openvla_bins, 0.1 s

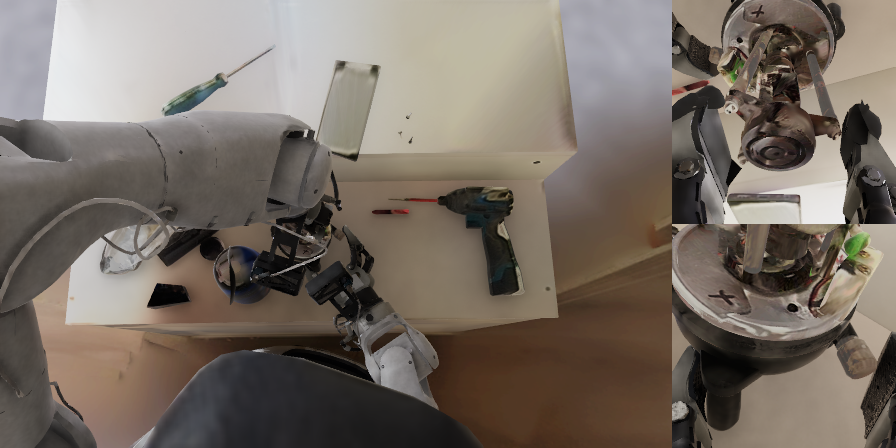R -23 34 953, -54 -78 32, 80 -59 -7, 95. L -60 -8 833, 0 24 97, -96 -29 7, 63. Camera 984, 0 -23 -97

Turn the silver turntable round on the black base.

128 128 128 128 128 128 172 128 128 128 128 131 142 50
